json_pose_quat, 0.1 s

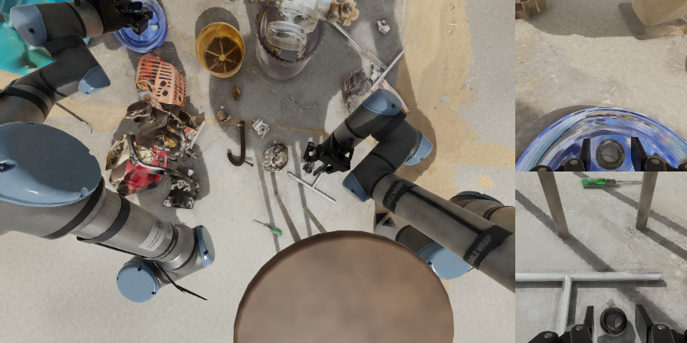R 252 -106 24, -58 40 -71, 57 82 0, 40. L 781 401 34, 50 -51 -70, -71 -71 1, 39. Camera 343 94 761, -12 -2 -99, -6 -100 3
{"right": {"position": [0.252, -0.106, 0.024], "rotation": [0.362, -0.277, -0.883, -0.114], "gripper": 0.040}, "left": {"position": [0.781, 0.401, 0.034], "rotation": [0.150, 0.853, -0.353, 0.354], "gripper": 0.039}}

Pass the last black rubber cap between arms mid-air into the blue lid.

{"right": {"position": [0.248, -0.104, 0.020], "rotation": [0.363, -0.276, -0.882, -0.117], "gripper": 0.000}, "left": {"rotation": [0.149, 0.853, -0.354, 0.354]}}
